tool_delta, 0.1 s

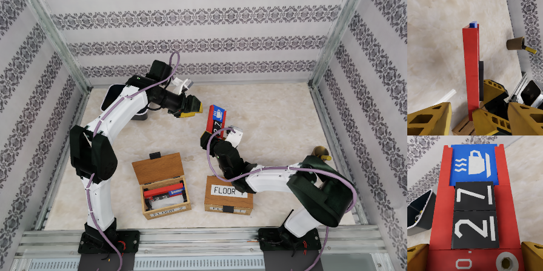R 22 755 500, -25 30 92, 81 59 3, 70. L -47 678 559, 77 63 5, 61 -72 -31, 44. Camera 893, -2 83 56, 100 3 0

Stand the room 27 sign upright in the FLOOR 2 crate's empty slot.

R511486499505502504489 L500500500500500500501
